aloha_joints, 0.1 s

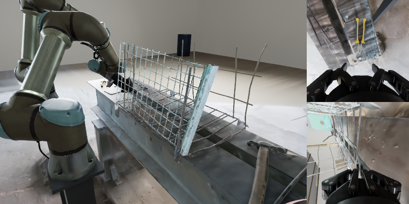R joints 140 -40 76 -104 -148 39, 502 157 48, 52 -69 -50, -12 52 -85, 7. L joints 110 -74 103 -126 -83 -48, 496 666 147, 6 16 -98, -94 35 0, 87. Camera -71 -892 472, 52 76 -39, 82 -57 0
[1.921, -1.292, 1.791, -2.198, -1.446, -0.845, 0.99, 2.448, -0.700, 1.335, -1.823, -2.582, 0.685, 0.08]

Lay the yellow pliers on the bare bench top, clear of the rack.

[1.921, -1.292, 1.791, -2.198, -1.446, -0.845, 0.99, 2.450, -0.675, 1.323, -1.809, -2.591, 0.698, 0.00]
